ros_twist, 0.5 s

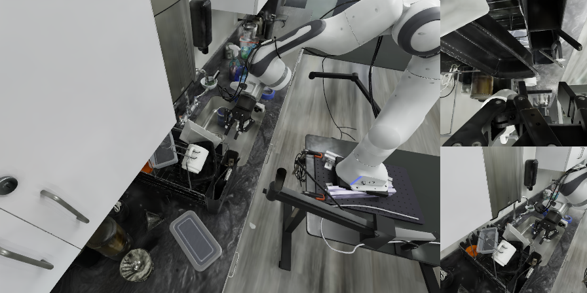R 576 94 429, 25 75 -61, -95 31 0, 39. Camera 479 675 1067, 15 -62 -77, -97 -24 0

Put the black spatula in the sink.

twist: {linear: {x: -0.021, y: -0.013, z: -0.006}, angular: {x: -0.03, y: -0.01, z: -0.02}}
gripper: {position: 0.038}
